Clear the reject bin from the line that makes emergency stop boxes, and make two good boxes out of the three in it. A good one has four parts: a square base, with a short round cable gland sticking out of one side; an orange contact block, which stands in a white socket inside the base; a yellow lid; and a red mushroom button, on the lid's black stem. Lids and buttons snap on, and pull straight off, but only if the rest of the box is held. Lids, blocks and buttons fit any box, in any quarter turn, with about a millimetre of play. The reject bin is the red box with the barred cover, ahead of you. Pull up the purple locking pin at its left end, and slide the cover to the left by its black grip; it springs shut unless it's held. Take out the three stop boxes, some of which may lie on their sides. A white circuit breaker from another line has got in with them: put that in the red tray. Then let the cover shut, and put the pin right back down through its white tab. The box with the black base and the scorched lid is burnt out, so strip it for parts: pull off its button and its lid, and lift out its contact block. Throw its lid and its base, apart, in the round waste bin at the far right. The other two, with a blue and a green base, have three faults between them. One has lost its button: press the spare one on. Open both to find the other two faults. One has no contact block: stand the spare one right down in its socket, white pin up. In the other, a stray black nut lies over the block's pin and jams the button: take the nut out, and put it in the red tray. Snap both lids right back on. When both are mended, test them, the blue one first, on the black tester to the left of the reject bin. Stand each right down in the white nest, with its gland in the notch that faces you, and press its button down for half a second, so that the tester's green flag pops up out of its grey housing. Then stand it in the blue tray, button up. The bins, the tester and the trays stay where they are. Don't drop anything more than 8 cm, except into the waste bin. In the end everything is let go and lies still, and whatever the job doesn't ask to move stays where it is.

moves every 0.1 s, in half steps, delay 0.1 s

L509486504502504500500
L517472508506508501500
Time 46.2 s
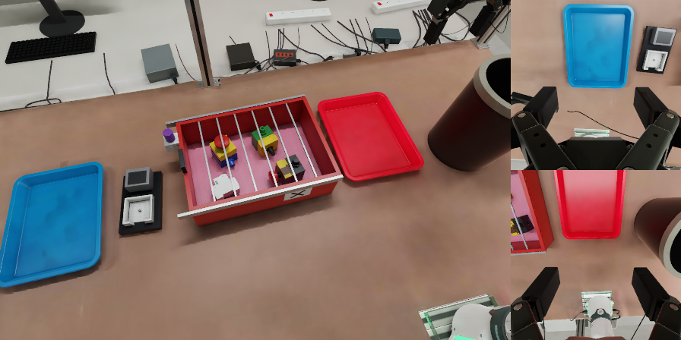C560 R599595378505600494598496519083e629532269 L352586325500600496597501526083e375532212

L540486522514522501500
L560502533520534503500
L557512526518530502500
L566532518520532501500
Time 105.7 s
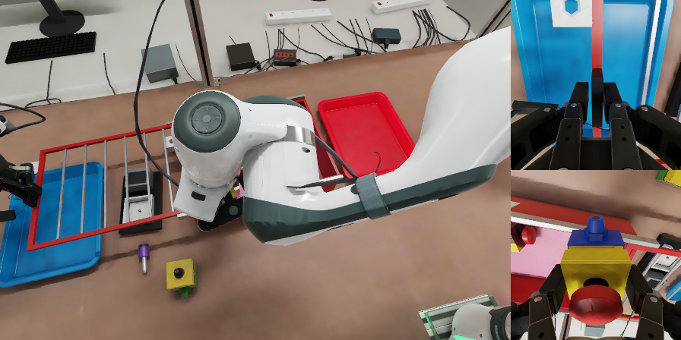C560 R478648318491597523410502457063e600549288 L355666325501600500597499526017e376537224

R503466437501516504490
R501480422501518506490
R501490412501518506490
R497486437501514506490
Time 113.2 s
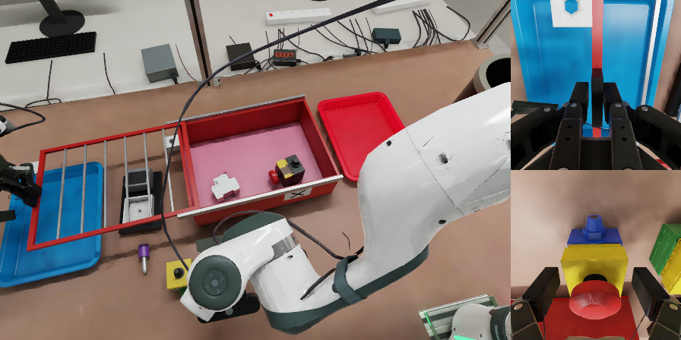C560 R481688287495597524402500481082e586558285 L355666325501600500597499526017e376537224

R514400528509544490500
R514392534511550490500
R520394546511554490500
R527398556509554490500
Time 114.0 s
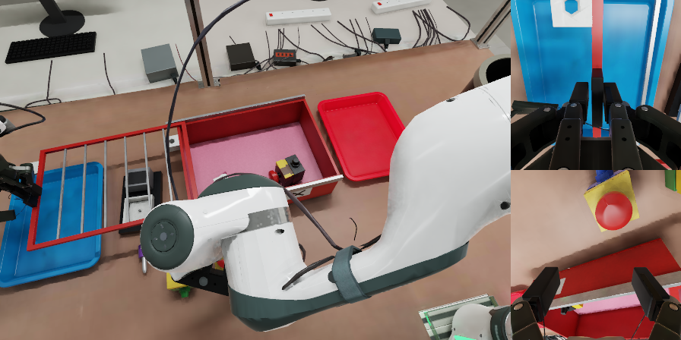C560 R489664300515595526404509525082e590551280 L355666325501600500597499526017e376537224

R542466574502542492500
R537470569502538492500
R538476571502540492500
R540480574502542492500
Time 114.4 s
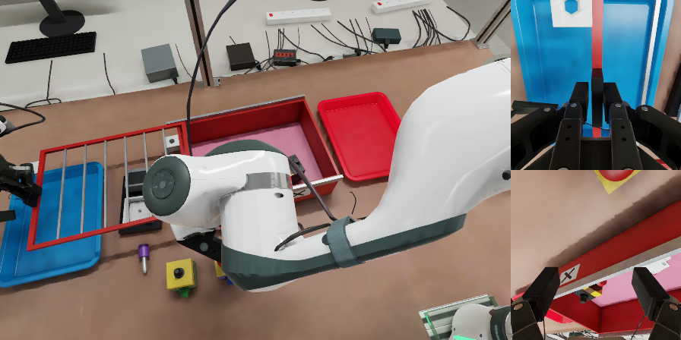C560 R496660311524594523410512543082e592551281 L355666325501600500597499526017e376537224

R536484564501538494500
R535490568499540494500
R537496569498542493500
R530500563498538493500
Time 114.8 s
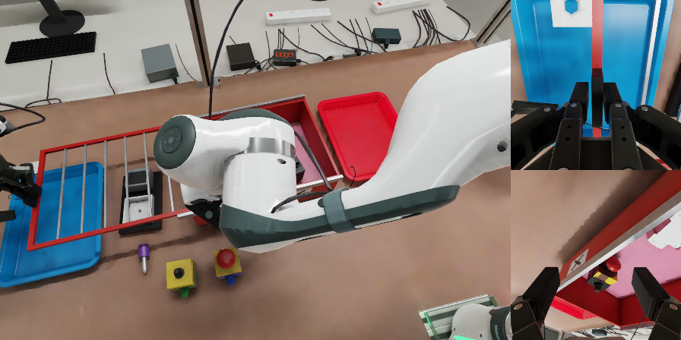C560 R504658322530593519420514558082e593551284 L355666325501600500597499526017e376537224

R529508567496540493500
R528518569496542493500
R524520562496540493500
R523526565494540492500
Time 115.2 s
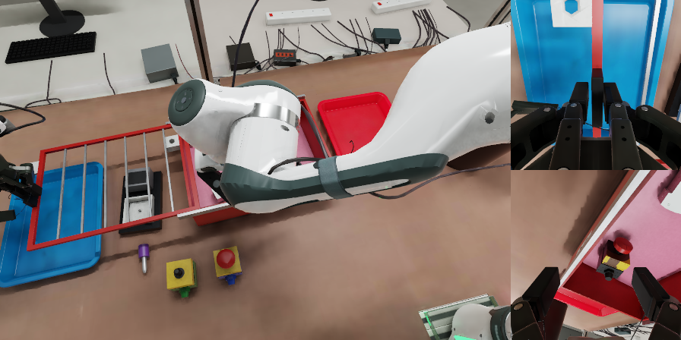C560 R511658333536592513432517572082e593553287 L355666325501600500597499526017e376537224

R525530568494542492500
R522530563493540494500
R520534561495538495500
R516536553495536495500
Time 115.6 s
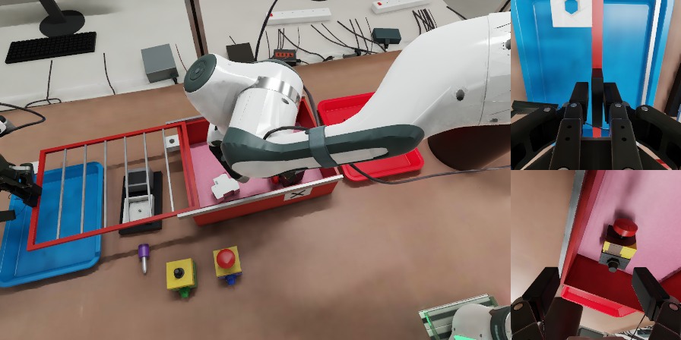C560 R518661343541591505446520582082e592558292 L355666325501600500597499526017e376537224

R512534544495532495500
R505530536495528495500
R501526529495524495500
R497524520497520497500
